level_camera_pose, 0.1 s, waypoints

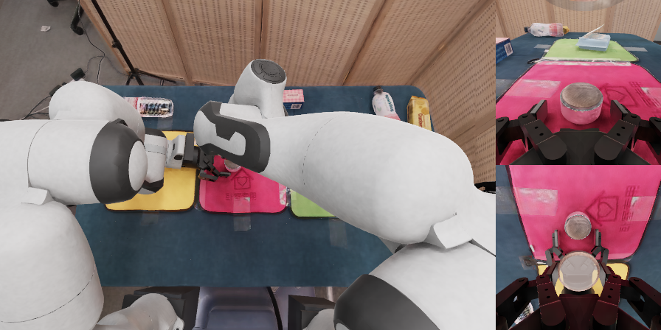R -62 704 329, -31 95 -2, -1 -3 -100, 54. L -62 836 330, 94 33 0, 0 -2 -100, 85. Camera 853, 0 93 36, 100 0 0
R484676332469595498499497400054 L484709332594533500500498400085

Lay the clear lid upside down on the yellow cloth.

R483674332450586501498500400034 L476696331595531497501486401085
